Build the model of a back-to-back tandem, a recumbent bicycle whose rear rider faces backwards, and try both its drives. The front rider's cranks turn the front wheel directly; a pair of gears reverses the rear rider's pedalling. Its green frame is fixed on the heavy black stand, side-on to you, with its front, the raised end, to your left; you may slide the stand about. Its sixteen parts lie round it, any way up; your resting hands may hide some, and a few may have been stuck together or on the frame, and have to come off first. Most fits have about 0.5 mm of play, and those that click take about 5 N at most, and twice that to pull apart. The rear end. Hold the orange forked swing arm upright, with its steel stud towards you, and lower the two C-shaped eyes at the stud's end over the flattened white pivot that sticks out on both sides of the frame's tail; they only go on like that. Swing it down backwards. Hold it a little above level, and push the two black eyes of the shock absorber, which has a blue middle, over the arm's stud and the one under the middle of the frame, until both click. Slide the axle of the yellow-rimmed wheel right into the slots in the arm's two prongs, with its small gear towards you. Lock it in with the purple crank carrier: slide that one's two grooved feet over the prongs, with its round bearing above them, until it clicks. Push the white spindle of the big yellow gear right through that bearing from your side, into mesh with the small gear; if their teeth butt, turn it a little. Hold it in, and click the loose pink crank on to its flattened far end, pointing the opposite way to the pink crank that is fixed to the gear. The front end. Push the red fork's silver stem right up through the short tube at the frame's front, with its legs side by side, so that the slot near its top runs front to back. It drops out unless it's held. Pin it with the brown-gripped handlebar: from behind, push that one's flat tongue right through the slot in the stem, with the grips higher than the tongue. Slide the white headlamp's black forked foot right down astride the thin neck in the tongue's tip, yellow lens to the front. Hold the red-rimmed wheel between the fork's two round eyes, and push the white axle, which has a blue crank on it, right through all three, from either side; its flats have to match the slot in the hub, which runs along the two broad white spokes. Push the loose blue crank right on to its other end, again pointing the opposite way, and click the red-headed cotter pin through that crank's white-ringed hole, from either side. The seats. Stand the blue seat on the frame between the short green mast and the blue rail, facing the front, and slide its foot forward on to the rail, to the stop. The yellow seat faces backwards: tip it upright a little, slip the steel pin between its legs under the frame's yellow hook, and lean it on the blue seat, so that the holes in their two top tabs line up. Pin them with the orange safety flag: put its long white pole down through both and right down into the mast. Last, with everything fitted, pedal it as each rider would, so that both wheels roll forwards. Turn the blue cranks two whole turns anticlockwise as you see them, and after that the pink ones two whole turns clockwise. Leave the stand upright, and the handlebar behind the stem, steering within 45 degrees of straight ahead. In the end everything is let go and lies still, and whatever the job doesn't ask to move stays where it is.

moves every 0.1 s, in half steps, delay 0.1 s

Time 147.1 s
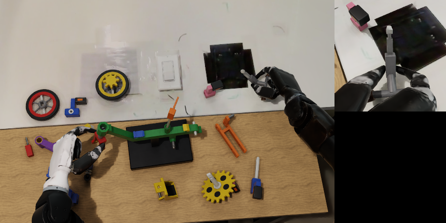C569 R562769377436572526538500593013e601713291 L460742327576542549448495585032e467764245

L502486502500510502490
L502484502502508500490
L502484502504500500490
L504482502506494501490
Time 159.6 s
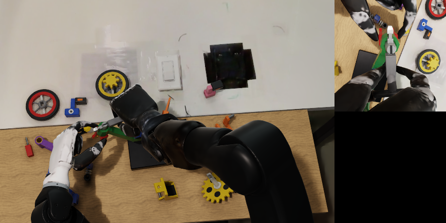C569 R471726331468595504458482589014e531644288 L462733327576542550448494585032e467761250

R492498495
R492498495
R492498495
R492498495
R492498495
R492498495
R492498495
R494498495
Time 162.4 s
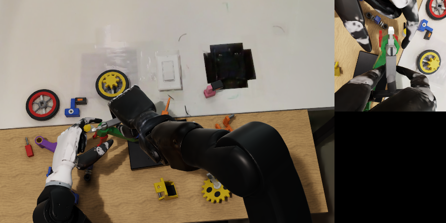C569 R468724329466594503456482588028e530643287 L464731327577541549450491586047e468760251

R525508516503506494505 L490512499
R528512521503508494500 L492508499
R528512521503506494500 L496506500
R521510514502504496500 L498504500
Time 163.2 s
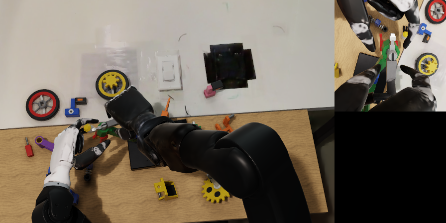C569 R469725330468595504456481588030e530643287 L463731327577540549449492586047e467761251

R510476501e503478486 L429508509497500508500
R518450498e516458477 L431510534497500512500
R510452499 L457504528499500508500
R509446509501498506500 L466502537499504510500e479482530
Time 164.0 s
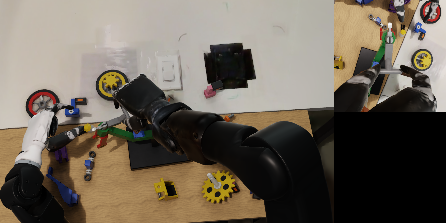C569 R476711332462592502453479586030e542635285 L444738340573554542456489589047e448757258

R555438531498492522500e618502525 L468546539490514519500
R542460524496498518500 L480530524493508511500
R550474523498498518500 L491536507493508509496e461498488
R556474521502492522500 L498554498491512513500e458504478
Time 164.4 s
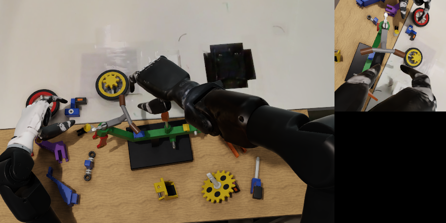C569 R484702336454589500452475584030e558635288 L440744345571562535463490592047e441754260

R572474527502492526500e615538519 L493576491486512519500
R556484523500498516500e589534514 L493554491489506511500
R560496522500502518500 L499544486491502509500
R565502516506498521500 L500548478493500511500e485516466
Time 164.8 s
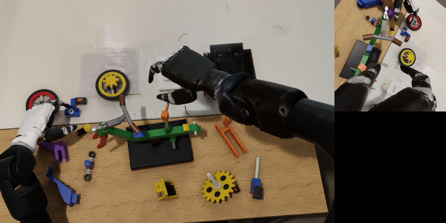C569 R495699340443582499451467580030e574640291 L439754344567569527469493595047e436755256

R577506519506498525500 L503558472493498513500e486520458
R559508518502502516500e572546505 L498542478493498509500
R559514514505506514500e572550501 L507534495494500503500
R567514510510506519500 L509536507492498499500
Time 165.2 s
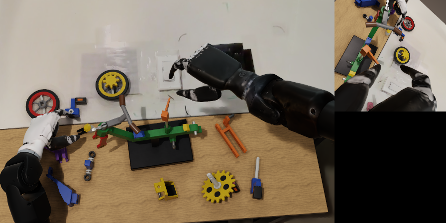C569 R506699342433574502454456577030e587647291 L440763340562575524469495595047e434758252

R579520509510506521500 L515540511490498497500
R559520510503506514500 L511526509494498499500
R558520501507508513500e562546486 L512508505
R565514492515506515500e570554478 L506498503
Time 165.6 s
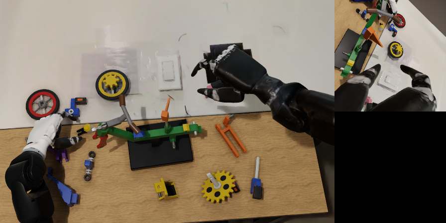C569 R517701343425566510461444574030e600656289 L440769341561576521468500595047e435758252

R575520491514510519500 L504498502
R585518490516516520500
R580510477518516520500
R560506480513512515500
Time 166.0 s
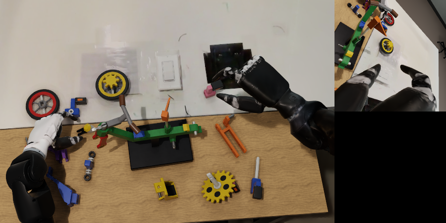C569 R529702341419554522473431567030e610663286 L441769341561576521468500595047e435758252

R560498482511514515500e556540461
R565486476514518519500e561544451
R554492479508516517500
R562500480504520516500
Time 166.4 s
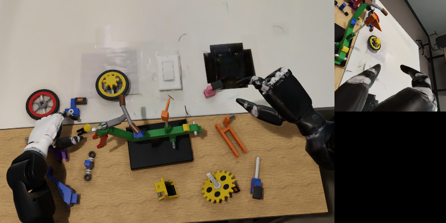C569 R541699337416540537490422561030e621671278 L441769342561576521468500595047e435758252

R567490476508522521500
R548496478505516514500e540538458
R548500480503518512500e538542455
R554506479500520516500
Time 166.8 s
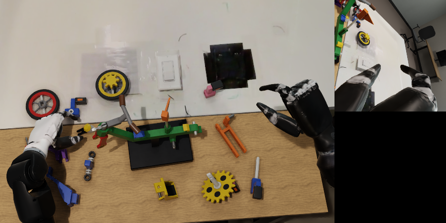C569 R550695333417526549507417556030e627676271 L441769342561576521468500595047e435758252

R552514479499518514500
R536508485499512508500
R529508487499510508500
R527510488499510508500
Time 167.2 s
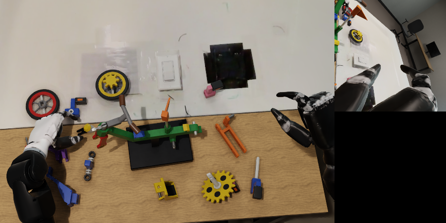C569 R558696330420520557518418554030e632681265 L441769342561576521468500595047e435758252

R525512488497510508500
R521514488497508506500
R519512490497506506500
R517510492497506506500
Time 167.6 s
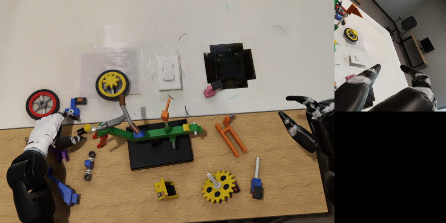C569 R561697328423516561525419553030e634686260 L441769342561576521468500595047e435758252

R517508492500506504500
R517506492500506504500
R511508495
R504506496
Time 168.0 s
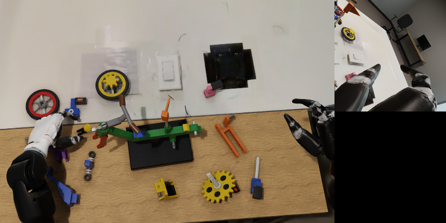C569 R564697327424514564529420552030e636689258 L441769342561576521468500595047e435758252

hold
hold
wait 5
L510510505
L517516508
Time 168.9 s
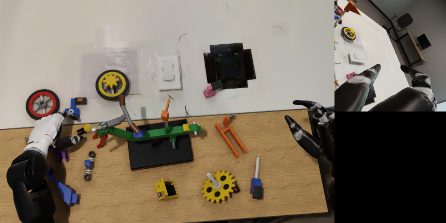C569 R564698327425514564529420552030e636690257 L441769342561576522467499594047e436758252

L524518506500502498500
L520518504
L514516503
L510514501
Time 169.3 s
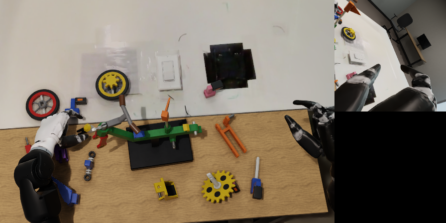C569 R564698327425514564529420552030e636690257 L444772344562575523467499594047e438758252

L510514501
L510514501
L512516501
L508512501
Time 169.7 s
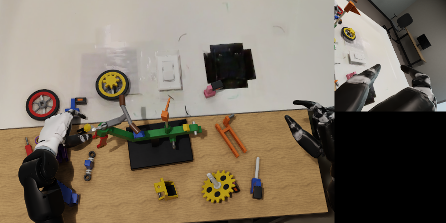C569 R564698327425514564529420552030e636690257 L446774344562575523467499594047e439759252

L504508498500502500460
L502504498500502500460
L500502498500500500481
L500502498500500500485
